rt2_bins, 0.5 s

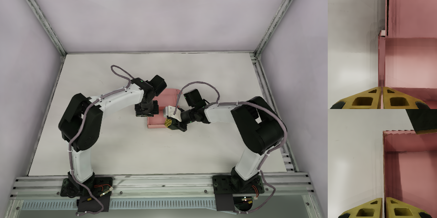R 261 -23 40, -2 80 -60, 100 1 -2, 1. L 306 65 55, 13 1 -99, 2 -100 -1, 0. Camera -112 -5 852, 49 -1 -87, -2 -100 0

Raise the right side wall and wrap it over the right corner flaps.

0 128 128 128 128 128 128 255 128 128 130 128 127 128 255
